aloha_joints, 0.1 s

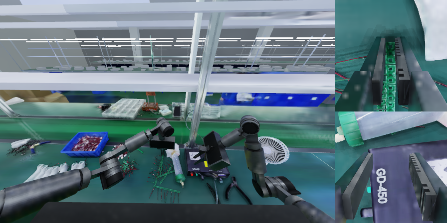R joints 144 -80 -102 -100 60 126 -32, 431 -149 135, 10 49 -87, 99 -16 3, 28. L joints -136 -116 143 -57 -21 101 -55, 543 40 19, 5 0 -100, -8 -100 0, 8. Torso joints 533. Base. Camera 137 2 638, 84 1 -54, 1 -100 0
[-2.372, -2.026, 2.495, -0.993, -0.367, 1.771, -0.953, 0.08, 2.507, -1.401, -1.781, -1.754, 1.047, 2.199, -0.566, 0.30, 0.533, 0.000, 0.000, 0.000]

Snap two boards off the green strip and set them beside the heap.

[-2.372, -2.022, 2.495, -0.998, -0.363, 1.770, -0.958, 0.00, 2.507, -1.401, -1.781, -1.754, 1.047, 2.199, -0.566, 0.30, 0.533, 0.000, 0.000, 0.000]
